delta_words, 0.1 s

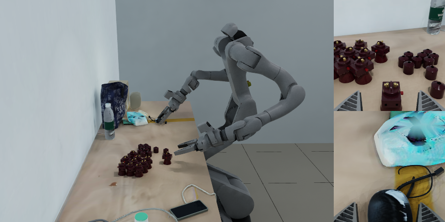R -46 829 2091, -63 77 -10, -16 0 99, 77. L 61 763 1510, -87 43 23, 26 0 97, 71. Camera 853, 0 34 94, 100 0 0

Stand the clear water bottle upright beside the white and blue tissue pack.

R right 0 tipaway 0 open 3 L right 0 close 1
